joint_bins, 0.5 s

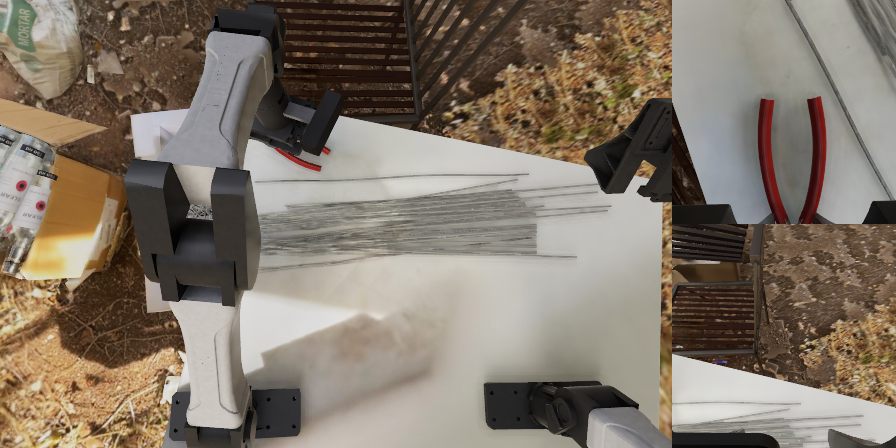R joints 1 72 73 -42 0 -1, 337 -245 243, 76 2 -65, 3 -100 1, 73. L joints -6 139 119 -74 14 110, 467 203 17, -9 -24 -97, -90 43 -2, 30. Camera 175 129 642, 20 -6 -98, -1 -100 6

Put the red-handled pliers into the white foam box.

128 128 128 128 128 128 251 160 97 87 149 137 90 0
